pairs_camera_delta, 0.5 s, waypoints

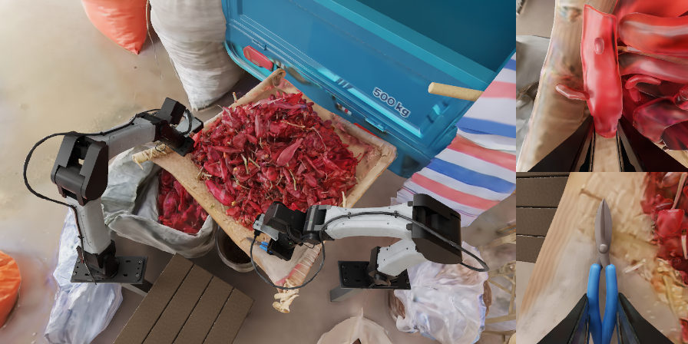R 42 228 907, -42 48 77, 38 -68 63, 26. L -246 -88 1075, 22 18 96, 78 55 -28, 22. Camera 1428, 3 -50 -87

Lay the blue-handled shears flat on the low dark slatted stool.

R: position x=+5 y=-16 z=-30 grip=-3 | L: position x=-3 y=-11 z=-30 rotation rx=+0.1 ry=-0.4 rz=-0.8 grip=-1
